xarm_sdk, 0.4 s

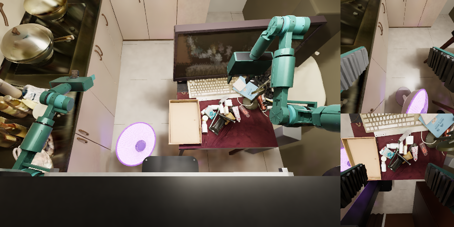R 494 -324 379, 0 0 -100, 0 -100 0, 80. L 559 451 312, 76 -1 -65, -1 -100 1, 80. Base. Camera 58 -2 1038, 37 0 -93, 0 -100 0
right.set_servo_cartesian([493.9, -324.0, 378.9, 180.0, 0.1, 0.0])
right.set_gripper_position(850)
left.set_servo_cartesian([559.4, 451.3, 312.4, 179.3, -49.3, 0.1])
left.set_gripper_position(850)
base.move(0.0, 0.0, 0.0)

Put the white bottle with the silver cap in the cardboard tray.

right.set_servo_cartesian([493.9, -324.0, 351.0, 180.0, 0.0, 0.0])
left.set_servo_cartesian([559.4, 451.3, 284.4, 179.2, -49.3, 0.1])
